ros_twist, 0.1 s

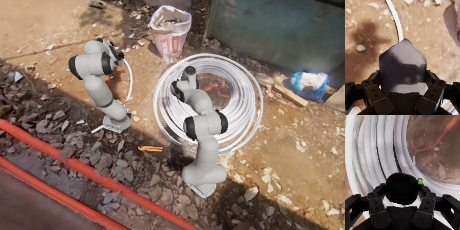R 495 101 291, 10 17 -98, 25 -96 -14, 57. L 390 696 297, 31 6 -95, 81 -53 23, 74. Camera -160 -254 1614, 29 20 -93, 58 -81 0

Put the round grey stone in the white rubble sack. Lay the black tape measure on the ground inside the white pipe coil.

right_twist: {linear: {x: 0.205, y: -0.077, z: -0.013}, angular: {x: 0.05, y: -0.15, z: 0.52}}
right_gripper: {position: 0.017}
left_twist: {linear: {x: 0.235, y: -0.088, z: 0.098}, angular: {x: 0.21, y: -0.16, z: -0.51}}
left_gripper: {position: 0.034}
